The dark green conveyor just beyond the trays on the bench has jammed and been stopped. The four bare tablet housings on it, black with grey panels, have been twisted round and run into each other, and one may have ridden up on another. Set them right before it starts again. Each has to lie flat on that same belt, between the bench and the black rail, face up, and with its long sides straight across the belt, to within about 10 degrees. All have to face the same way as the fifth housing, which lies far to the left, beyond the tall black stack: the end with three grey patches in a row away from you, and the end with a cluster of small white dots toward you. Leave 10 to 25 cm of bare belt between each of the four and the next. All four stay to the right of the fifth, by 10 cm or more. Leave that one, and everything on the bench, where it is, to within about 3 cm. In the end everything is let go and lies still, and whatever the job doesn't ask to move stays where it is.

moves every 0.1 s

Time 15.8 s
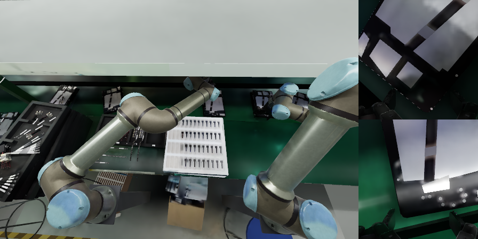C563 R638728367500600498596499471082 L543729426515598509421518442082

R501498501 L499500502
L498502500
L498503499
hold
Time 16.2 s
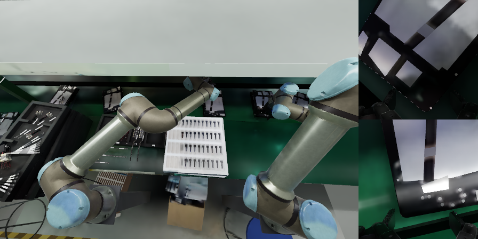C563 R638728367500600498596499471082 L542730426515598509421517441082

L500498501
L501498501
L501498501
hold
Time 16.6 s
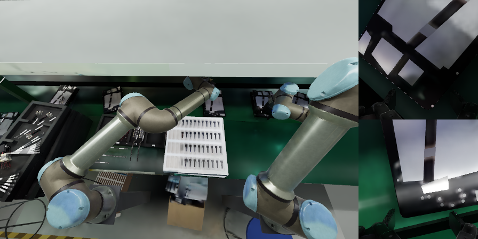C563 R638728367500600498596499471082 L543729427516598509421518441082

L499502499
L499502499
hold
hold
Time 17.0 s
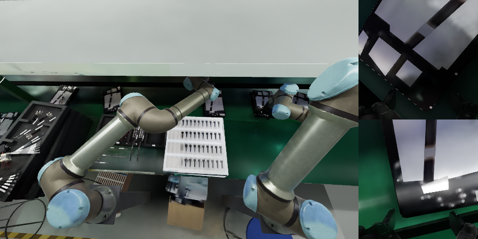C563 R638728367500600498596499471082 L542730426515598509421518441082

hold
R497497499502500500500 L498494500502500500500
R495493499504500500500 L496489500504500500500
R494487499507500500500 L495480499507499500500
R495484500507500500500 L498474499509499499500
